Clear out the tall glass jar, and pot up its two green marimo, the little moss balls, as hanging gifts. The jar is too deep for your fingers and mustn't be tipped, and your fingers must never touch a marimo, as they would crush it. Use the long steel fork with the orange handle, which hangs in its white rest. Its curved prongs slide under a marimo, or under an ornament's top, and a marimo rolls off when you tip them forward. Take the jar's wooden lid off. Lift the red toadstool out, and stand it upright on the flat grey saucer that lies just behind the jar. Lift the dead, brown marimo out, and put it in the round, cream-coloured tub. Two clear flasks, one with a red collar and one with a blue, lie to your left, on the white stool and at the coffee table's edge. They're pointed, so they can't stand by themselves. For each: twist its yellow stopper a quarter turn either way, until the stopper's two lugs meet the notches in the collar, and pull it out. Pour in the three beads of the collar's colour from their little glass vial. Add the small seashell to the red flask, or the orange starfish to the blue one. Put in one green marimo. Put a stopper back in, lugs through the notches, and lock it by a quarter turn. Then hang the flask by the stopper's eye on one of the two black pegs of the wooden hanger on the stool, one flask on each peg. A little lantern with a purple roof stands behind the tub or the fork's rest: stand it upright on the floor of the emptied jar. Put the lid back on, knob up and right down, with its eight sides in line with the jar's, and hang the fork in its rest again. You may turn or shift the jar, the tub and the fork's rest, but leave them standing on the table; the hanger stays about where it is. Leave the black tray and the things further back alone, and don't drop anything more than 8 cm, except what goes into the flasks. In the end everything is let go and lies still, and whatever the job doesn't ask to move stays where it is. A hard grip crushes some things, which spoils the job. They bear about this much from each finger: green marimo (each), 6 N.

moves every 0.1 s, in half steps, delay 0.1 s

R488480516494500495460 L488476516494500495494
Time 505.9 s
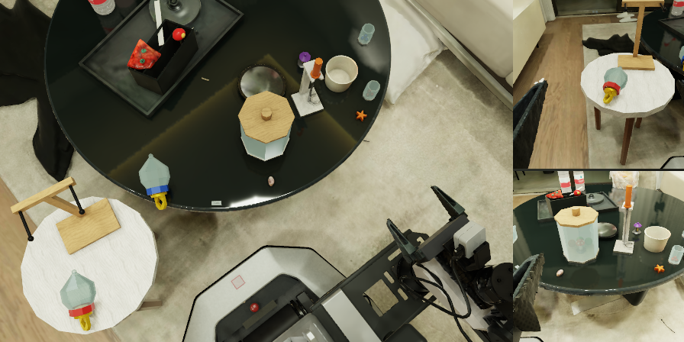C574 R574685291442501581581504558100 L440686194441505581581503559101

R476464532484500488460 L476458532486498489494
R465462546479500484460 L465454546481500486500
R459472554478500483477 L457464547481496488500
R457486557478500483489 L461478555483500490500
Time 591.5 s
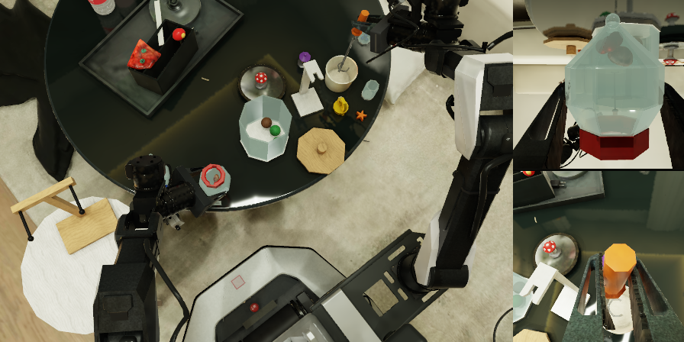C574 R558691392428542555566518573016 L484727314565558549439501579066

R499482502
R498484499
R500484500
R498488499
R498490499
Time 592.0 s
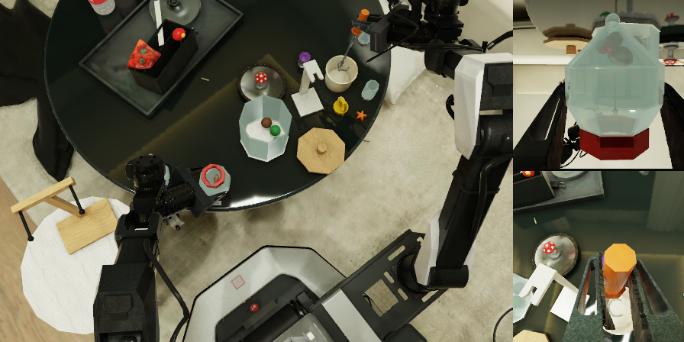C574 R558691392428541556566518573016 L484727314565558549439501579066

R498492499
hold
hold
hold
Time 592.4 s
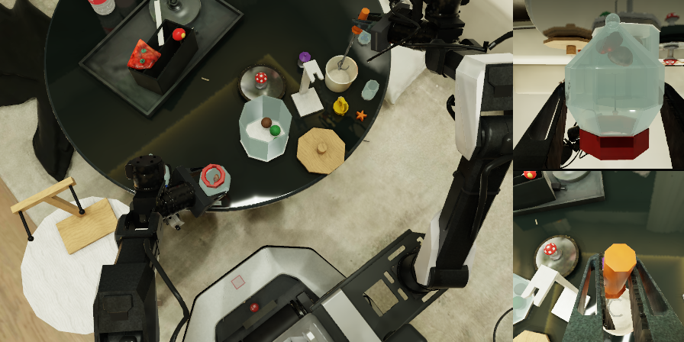C574 R558690392428541556566517573016 L484727314565558549439501579066

hold
R495488474
R493476447501500498490
R487464430
R481460428505498496490
R475464431505498496490
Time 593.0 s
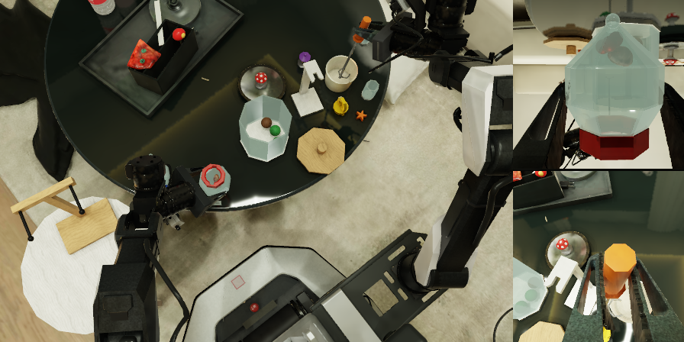C574 R557686383428541556566517573016 L484727314565558549439501579066

R470466430505498496490
R463468432
R462468434504496498490
R458470436505496496490
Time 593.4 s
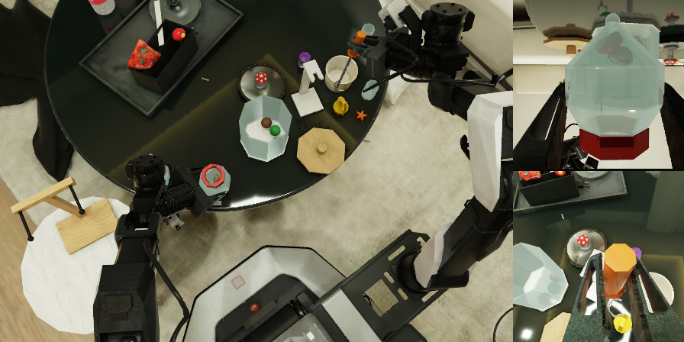C574 R552680370428541556566514574016 L484727314565558549439501579066

R457472437505496496490
R449474439505496496490
R445474443505496496490
R440478447505496496490
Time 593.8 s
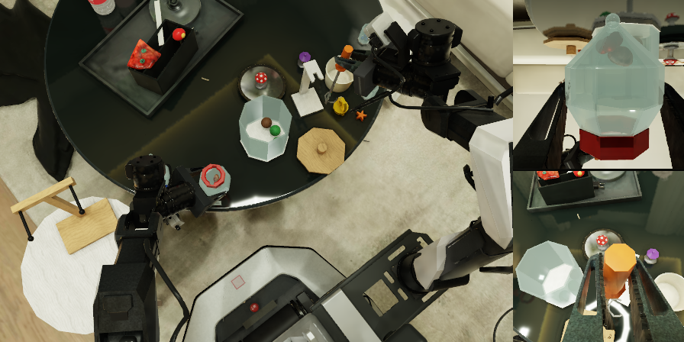C574 R545675361428541556565511575016 L484727314565558549439501579066

R437480450505496496490
R432486454505494496490
R429486459504494498490
R425492466504494498490
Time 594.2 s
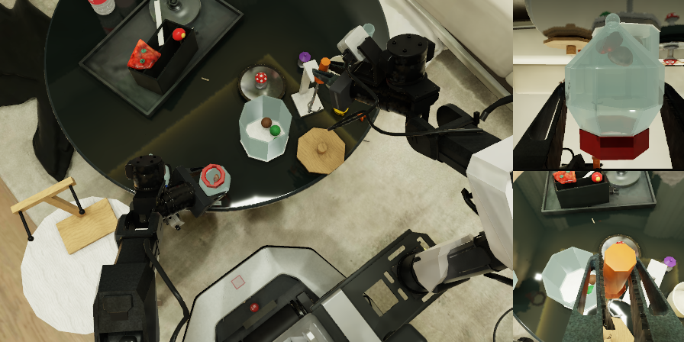C574 R533671352429541557564507576016 L484727314565558549439501579066

R423492472505494496490
R422494481505494496490
R420502487502496497490
R418508496502496497490
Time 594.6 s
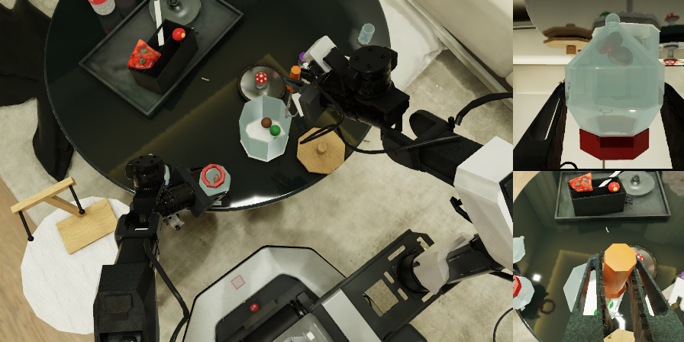C574 R518669346428540556563503578016 L484727314565558549439501579066

R418512503502496497490
R428530509501496496490
R439546511
R466570509
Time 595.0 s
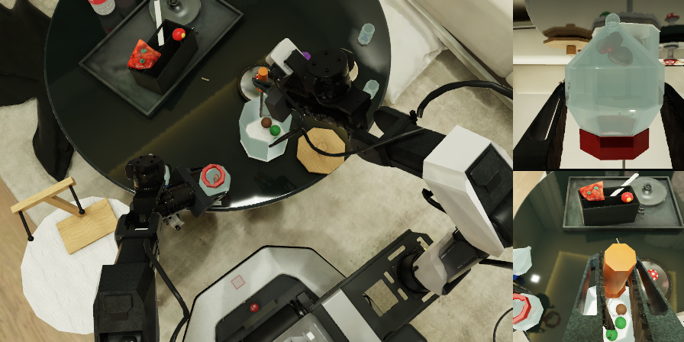C574 R505671347427540556561501579016 L484727314565558549439501579066

R485582504
R498592499
R500592497
R501592498
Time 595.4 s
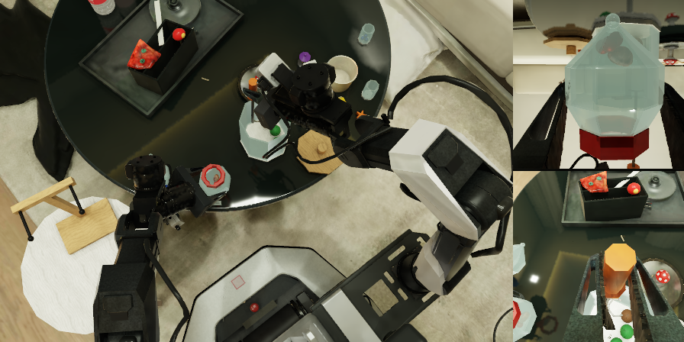C574 R501684348427540555561501579016 L484727314565558549439501579066

R501588498
R501564498
R501554498
R501544498
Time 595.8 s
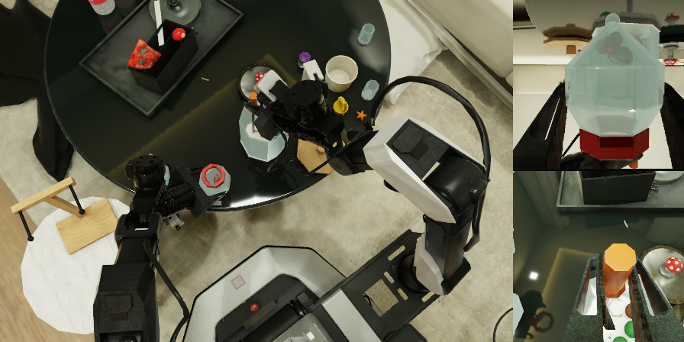C574 R501696348427541555561501579016 L484727314565558549439501579066

R501544498
R501544498
R501528498
R504522501
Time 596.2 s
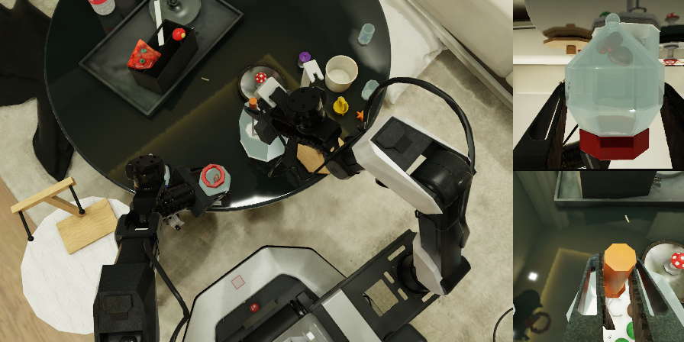C574 R501702348427540555561501579016 L484727314565558549439501579066

R505518504
R505518506
R507520508
R510516510
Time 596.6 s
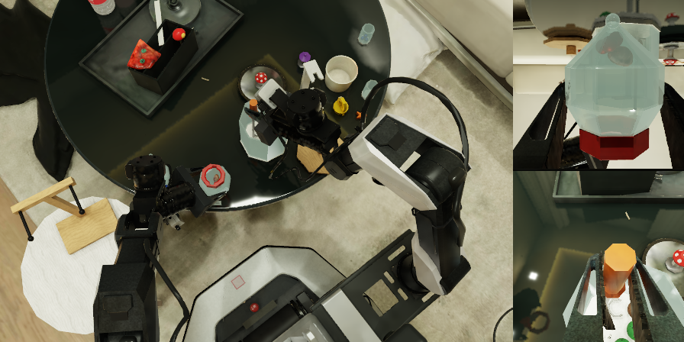C574 R501705349427541555561501579016 L484727314565558549439501579066

R512514511
R510512510
R505510504
R503506500
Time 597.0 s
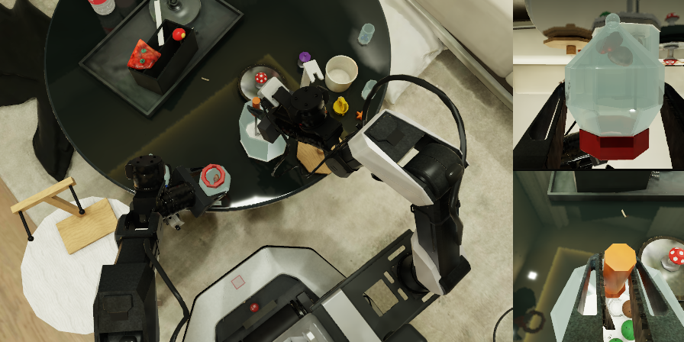C574 R503706350427541555561501579016 L484727314565558549439501579066

R501504498
R501504498
R501506498
R501504498
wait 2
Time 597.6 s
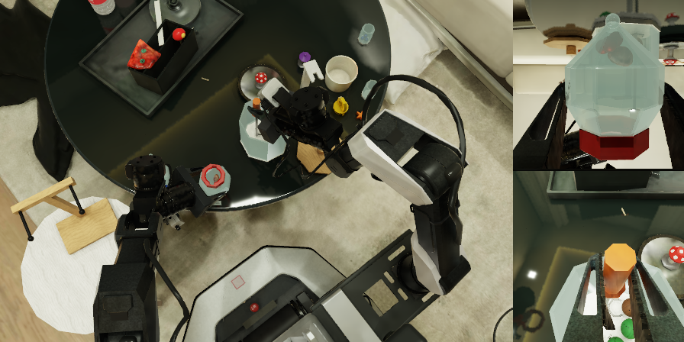C574 R503707350427541555561501579016 L484727314565558549439501579066

hold
R505502504
R508502506
R510502510
R512500511
R512500514
R509500512
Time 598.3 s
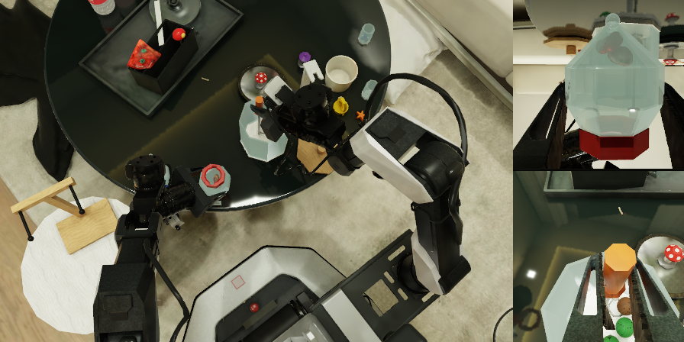C574 R505707352427541555561501579016 L484727314565558549439501579066

R507500510
R504500508
R502498507
R502498504
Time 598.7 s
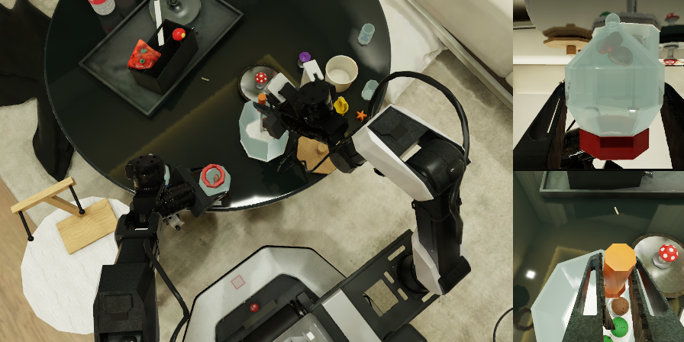C574 R506707353428541555561501579016 L484727314565558549439501579066

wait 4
R500494503
R500492503
R498486503
R496480502
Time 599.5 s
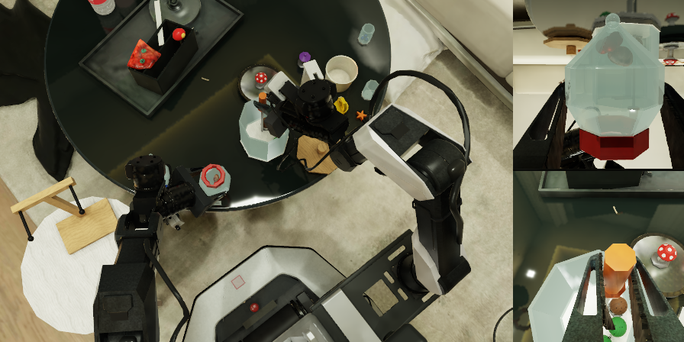C574 R506707354428542555561501579016 L484727314565558549439501579066

R496470499
R495464496
R494450488
R494438481
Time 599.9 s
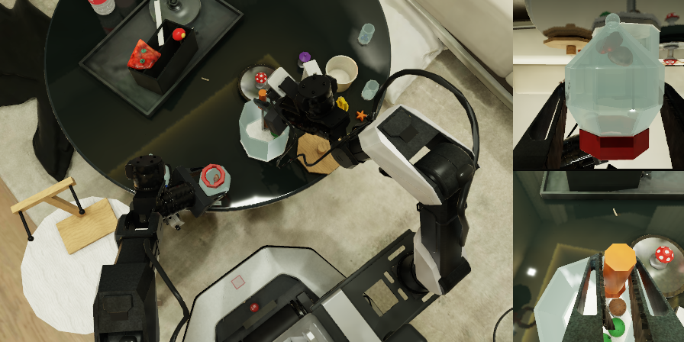C574 R506703353428543555561501579016 L484727314565558549439501579066

R494416475
R493400472
R493380482505500504490
R494368491505500504490
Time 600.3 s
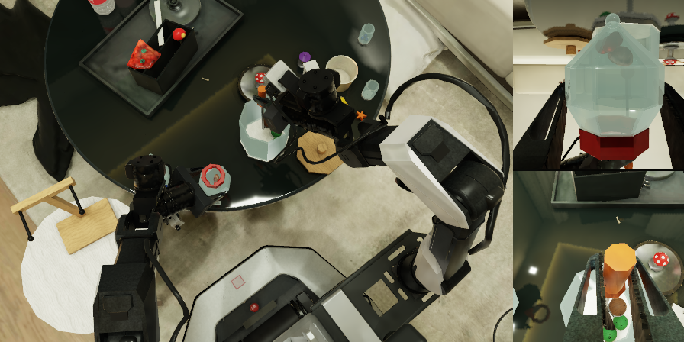C574 R506690349429544554561501579016 L484727314565558549439501579066

R515382494504500505490
R534402488502500507490
R560444487
R572470491499504504490
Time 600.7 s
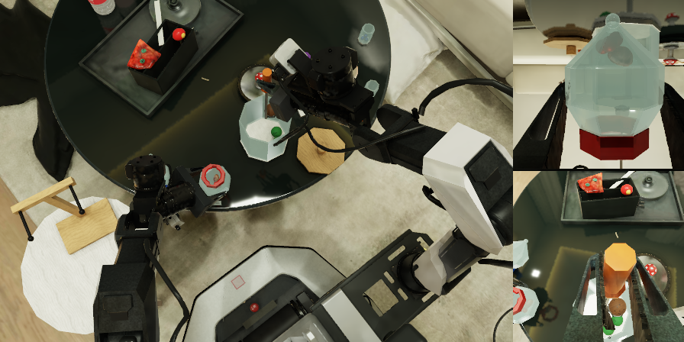C574 R509672347427542554560502580016 L484727314565558549439501579066

R577490498498506503490
R578498503498506503490
R576502512498504503490
R577506518496504505490
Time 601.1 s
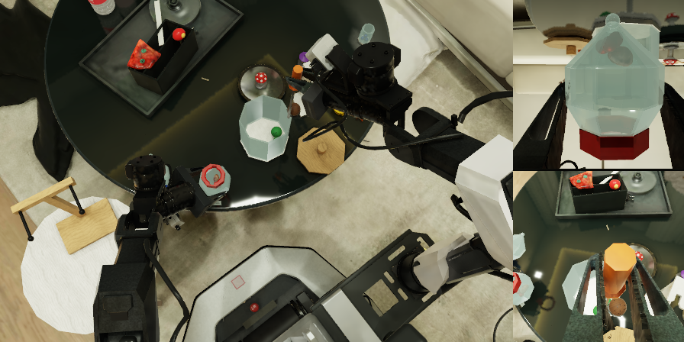C574 R523670347427541555562504579016 L484727314565558549439501579066

R574508528496506505490
R571514531496506502490
R565516539496506502490
R563522543495506504490
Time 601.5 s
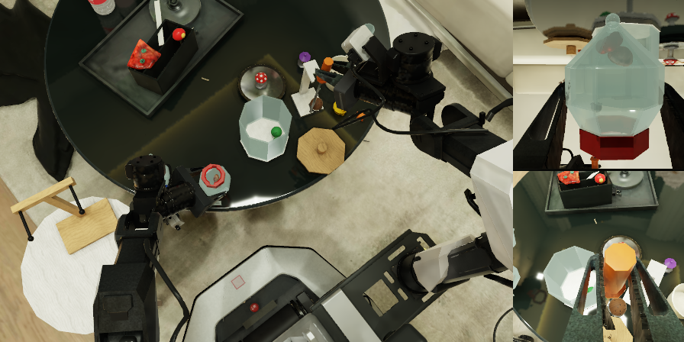C574 R536670352427540555563507578016 L484727314565558549439501579066

R558528549493506502490
R555526554496506502490
R547526558496504502490
R543530560495504504490
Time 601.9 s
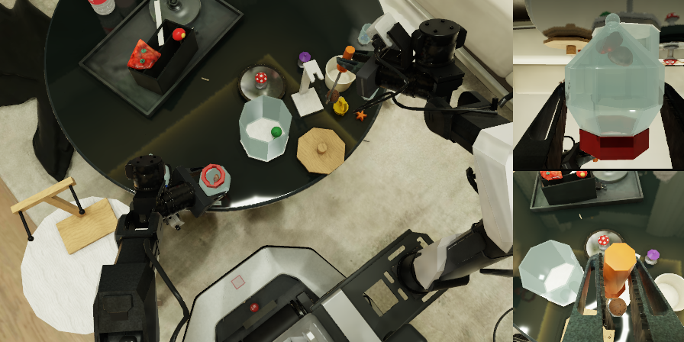C574 R545674359428541556564511576016 L484727314565558549439501579066

R540532563495504504490
R537534563496504502490
R531534566496504502490
R528534566496502502490
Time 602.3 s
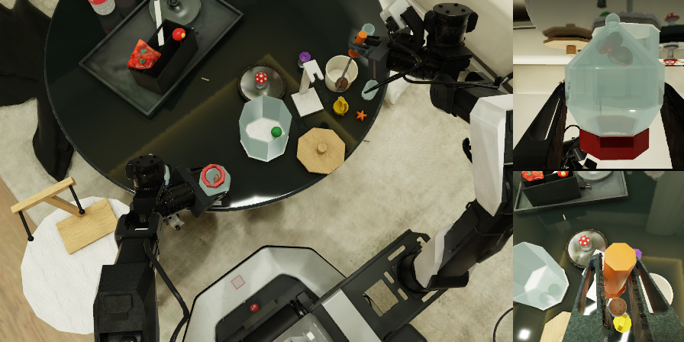C574 R553680372428540556565514574016 L484727314565558549439501579066

R520534563496502502490
R516532555
R510526543496502502490
R506516525
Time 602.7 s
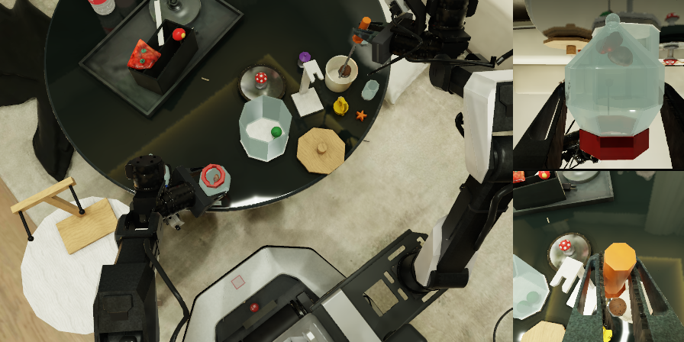C574 R557685383428540557566515573016 L484727314565558549439501579066

R503512520
R502510521
R503510522
R503512520
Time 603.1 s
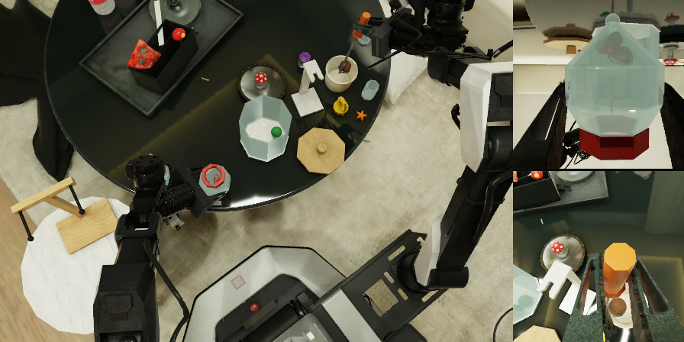C574 R558686387428540557566516573016 L484727314565558549439501579066

R501510516
R501508516497500500490
R502508514
R502506514
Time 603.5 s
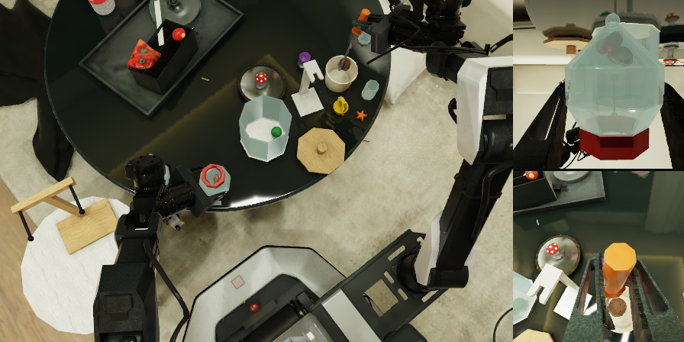C574 R558688390428541556567517573016 L484727314565558549439501579066

R501504508
R500502503
hold
hold
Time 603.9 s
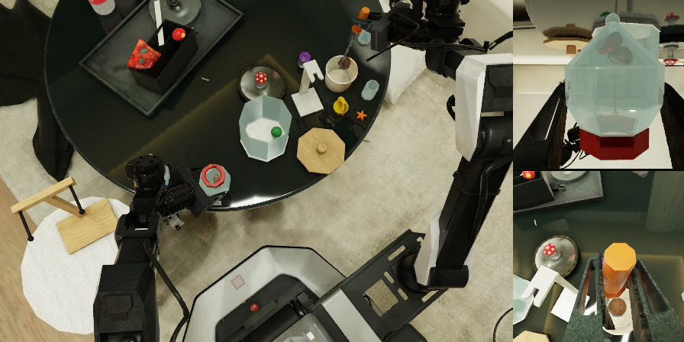C574 R558689392428541556567517573016 L484727314565558549439501579066

hold
R508522509492500507490
R517542518486500515490
R526558525480502517490
R526560525478502516490
R522550524482502514490
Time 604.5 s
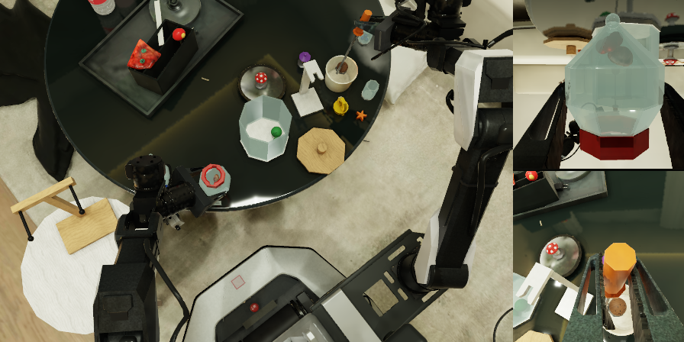C574 R561696395424539552564529571016 L484727314565558549439501579066

R519542522485502514490
R519536522484500515490
R520534523481500516490
R524530528480502517490
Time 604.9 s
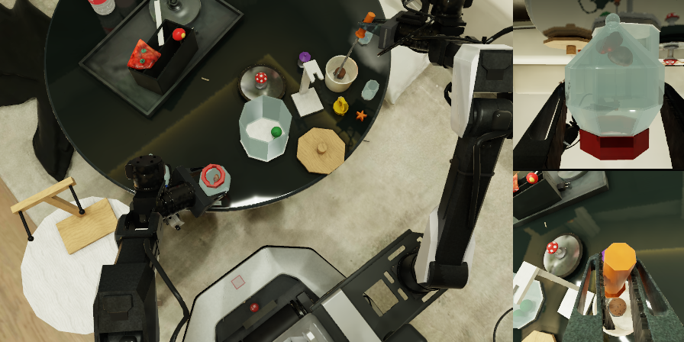C574 R565702398420537548560543567016 L484727314565558549439501579066

R524530528478502519490
R524526528478500519490
R525524526478500519490
R522516524484502515490
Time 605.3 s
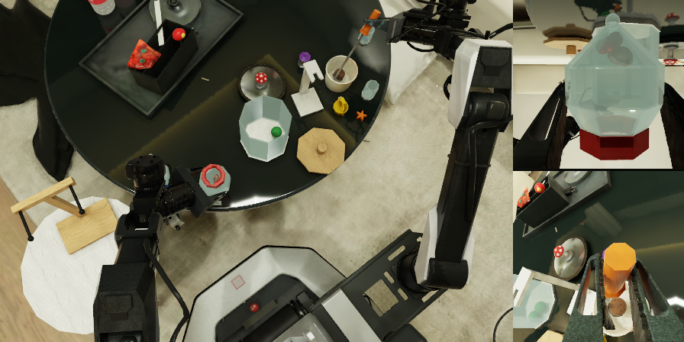C574 R569706403416533543554560560016 L484727314565558549439501579066

R518510519486502512490
R505486506495500504490
R497464500505500496490
R485424484516500485490
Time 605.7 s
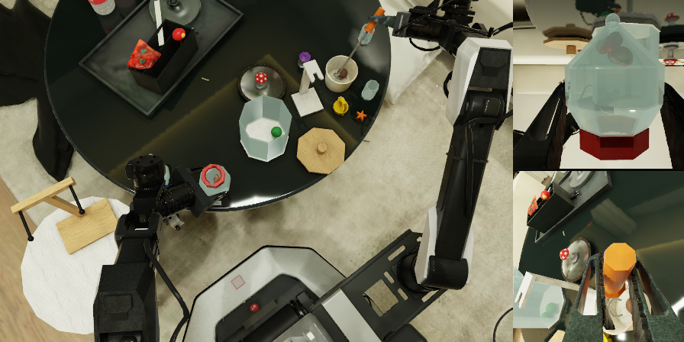C574 R572707406414531541550568554016 L484727314565558549439501579066

R476396472525500476490
R471402453522502481490
R473424442515506486490
R477452430507510490490
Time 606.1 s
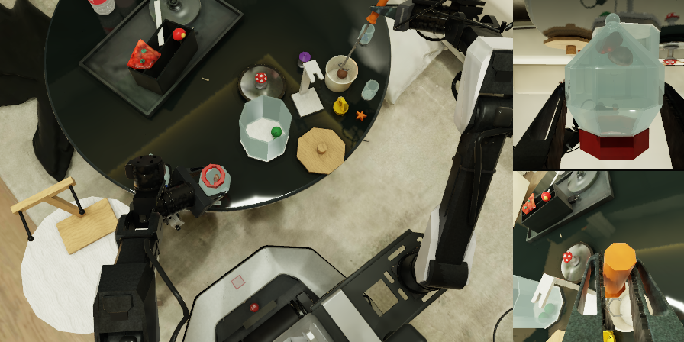C574 R569692400419536547559553561016 L484727314565558549439501579066

R477462428504512491490
R471462425504512491490
R467460427506514492490
R464462428506514492490
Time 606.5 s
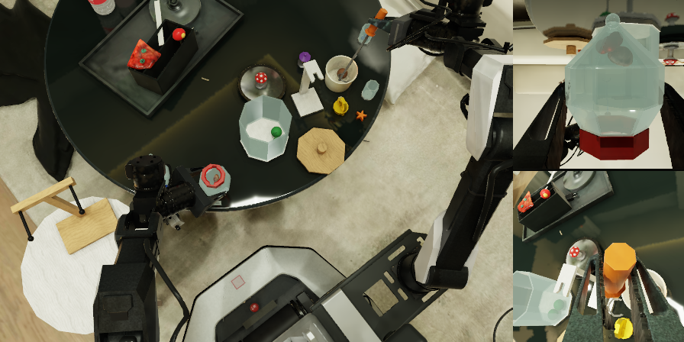C574 R565687388427540555568547556016 L484727314565558549439501579066

R461466428506512489490
R457466430506514489490
R456466432507514490490
R453466432507514490490
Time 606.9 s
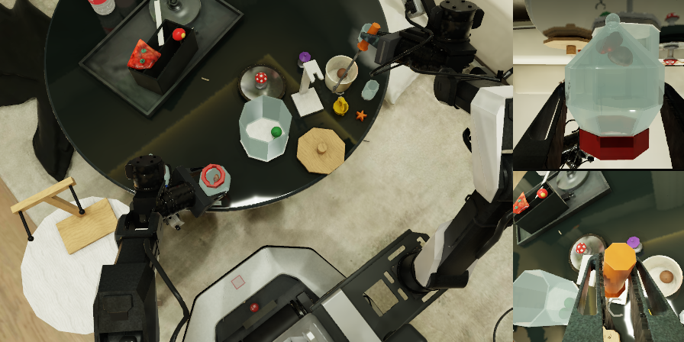C574 R559682376437543564577540549016 L484727314565558549439501579066

R452468434507514490490
R447470435507514490490
R445472436507514490490
R441474438508514489490
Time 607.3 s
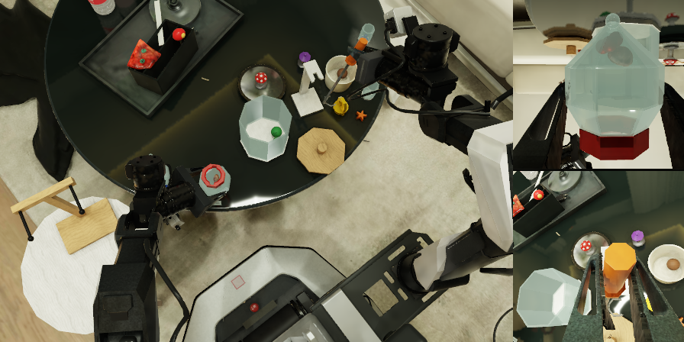C574 R552678366447545572585533541016 L484727314565558549439501579066

R439474441507514488490
R434478445506512489490
R431480448506514489490
R428480453507514490490
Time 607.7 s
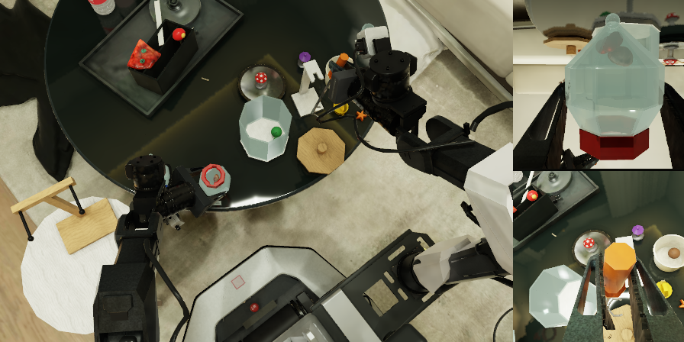C574 R541674356464546581593523529016 L484727314565558549439501579066

R424482455506514489490
R421488463506514489490
R417494467505514486490
R416498472505514486490
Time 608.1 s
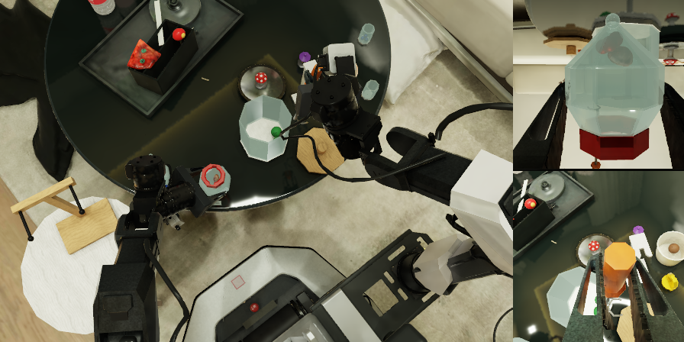C574 R529670348479544587598514517016 L484727314565558549439501579066

R415500476505514486490
R414506485504514488490
R413510492502516487490
R424530501503512490490
